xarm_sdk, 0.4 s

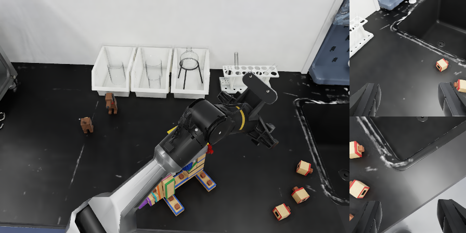R 237 -435 191, 46 -25 -85, -50 -87 -2, 50. L 391 -153 312, 54 -63 -56, -79 -60 -9, 54. Camera -1 24 766, 65 3 -76, 5 -100 0
right.set_servo_cartesian([236.8, -434.8, 190.7, -178.6, -31.6, -30.6])
right.set_gripper_position(429)
left.set_servo_cartesian([391.0, -153.1, 312.4, -170.6, -55.7, -60.6])
left.set_gripper_position(465)

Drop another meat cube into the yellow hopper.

right.set_servo_cartesian([236.6, -434.9, 190.6, -178.6, -31.6, -30.6])
left.set_servo_cartesian([376.2, -176.9, 289.0, -172.0, -54.3, -62.0])
left.set_gripper_position(507)
